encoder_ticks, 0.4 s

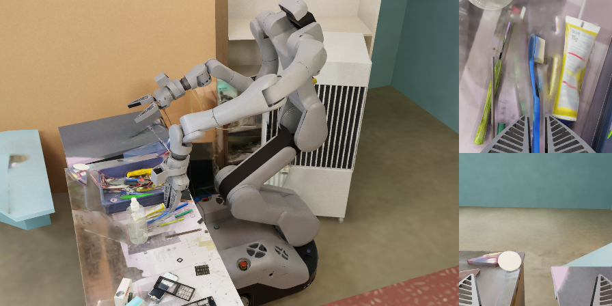R joints -82 0 0 -139 0 -59 0, 465 -230 180, 93 0 -37, 0 -100 1, 119. L joints -24 44 120 -70 -156 40 39, 459 253 31, 18 -9 -98, 25 -96 13, 16. Base. Camera 796 1661 1254, -31 -76 -56, -93 38 0
1114,2045,2047,462,2048,1379,2046,119,1776,2553,3416,1246,276,2505,2497,16,0,0,2048

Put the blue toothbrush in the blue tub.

1114,2045,2047,462,2048,1379,2046,119,1804,2555,3386,1257,293,2507,2504,16,0,0,2048
